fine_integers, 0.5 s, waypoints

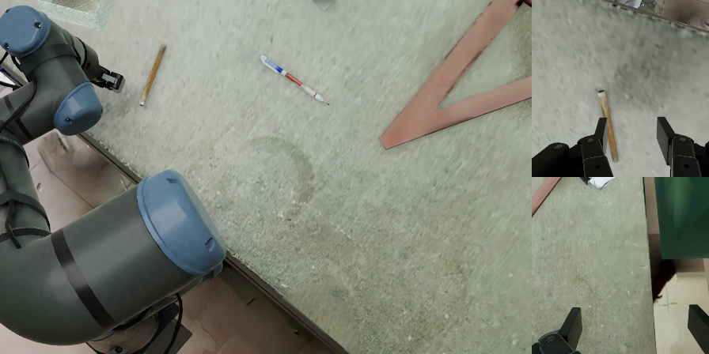R 371 -320 410, 47 -2 -88, -1 -100 2, 88. L 304 548 111, 24 0 -97, -29 96 -7, 45. Camera 85 -34 1262, 22 19 -96, 64 -77 0
37070,-32022,41036,30230,-4,7598,8759,30370,54846,11077,-4315,28698,-571,4475

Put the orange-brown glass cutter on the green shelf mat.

37070,-32021,41035,30230,-4,7598,8760,40444,53970,11009,-6264,30815,-28,4522
